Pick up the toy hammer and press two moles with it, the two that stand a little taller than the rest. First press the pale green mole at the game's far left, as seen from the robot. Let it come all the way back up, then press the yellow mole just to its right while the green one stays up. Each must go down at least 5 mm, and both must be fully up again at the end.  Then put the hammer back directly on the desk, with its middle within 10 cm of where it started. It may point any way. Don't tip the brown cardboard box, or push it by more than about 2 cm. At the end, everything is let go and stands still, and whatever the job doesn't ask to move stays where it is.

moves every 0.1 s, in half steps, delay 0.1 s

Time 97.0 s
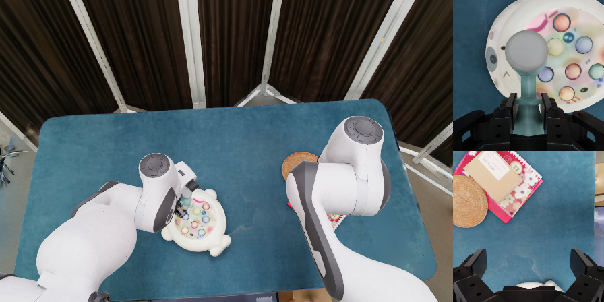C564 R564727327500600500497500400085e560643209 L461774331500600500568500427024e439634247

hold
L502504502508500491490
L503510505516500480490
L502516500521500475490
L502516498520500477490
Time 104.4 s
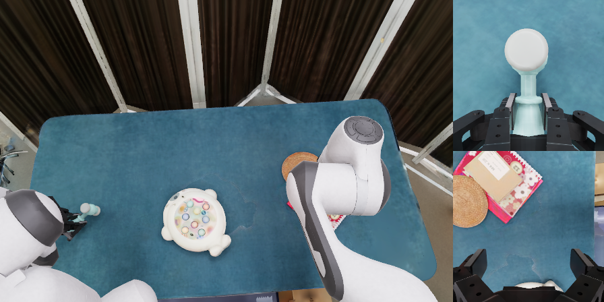C564 R564727327500600500497500400085e560643209 L380795328536586535567502426024e411643274

L499516504
L500518502
L497516504
L497508504
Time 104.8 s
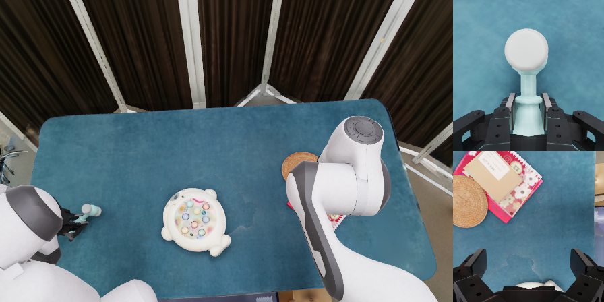C564 R564727327500600500497500400085e560643209 L380798328536586535567502426024e410645277

L500504502
hold
hold
L500500502502498500522
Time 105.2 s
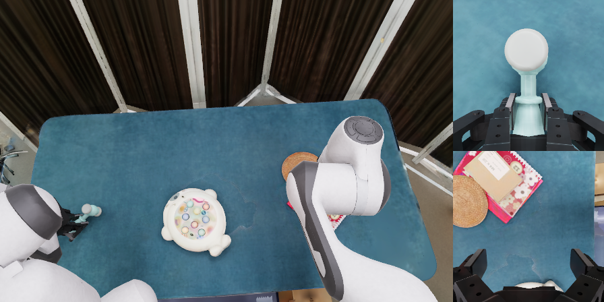C564 R564727327500600500497500400085e560643209 L380799328536586535567502426024e409645277

L498500502502500500522
L498498500500500500522
L498496498500500500514
L492478490
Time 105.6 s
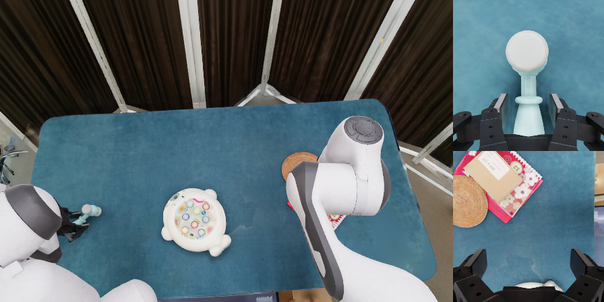C564 R564727327500600500497500400085e560643209 L379799329536586536567503426044e409645276

L485460483
L476436473
L473428469
L475430469498500498539
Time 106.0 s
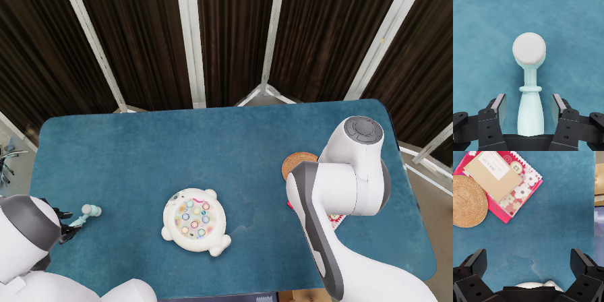C564 R564727327500600500497500400085e560643209 L375789325535586536567504426046e413641269

L479436472498500498539
L489466484498500500535
L499490494498500500525
L506508499498500498516
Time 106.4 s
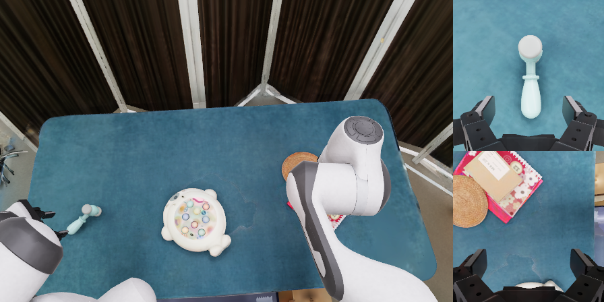C564 R564727327500600500497500400085e560643209 L371779320536586536567503426074e418637259

L500504502500500500506
L497500504
hold
hold
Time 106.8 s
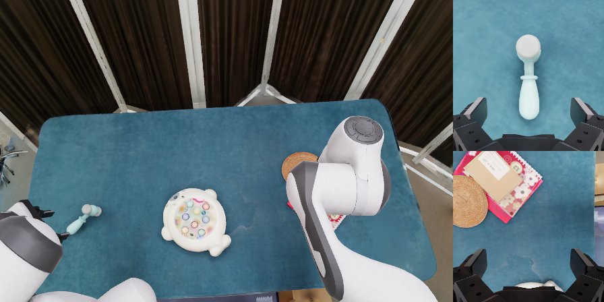C564 R564727327500600500497500400085e560643209 L371779321536586536567503426085e418637260

hold
hold
hold
hold
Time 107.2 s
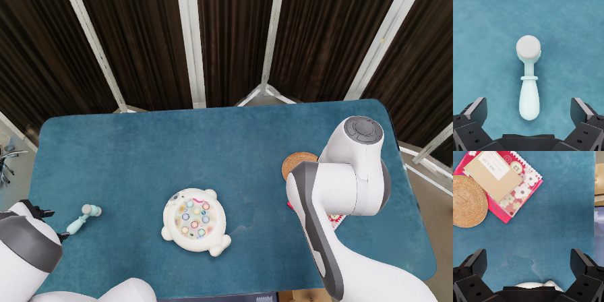C564 R564727327500600500497500400085e560643209 L371779321536586536567503426085e418637260

hold
hold
hold
hold
